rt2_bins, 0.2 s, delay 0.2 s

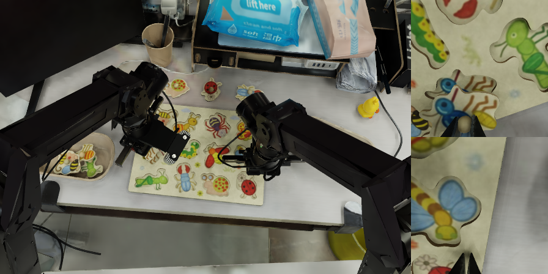R 284 -129 19, -1 0 -100, 3 -100 0, 0. L 333 123 41, 1 -6 -100, -89 46 -4, 11. Camera -3 -2 850, 40 -1 -91, 3 -100 2

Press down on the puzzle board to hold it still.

0 128 128 128 128 127 127 255 128 128 128 128 128 128 255
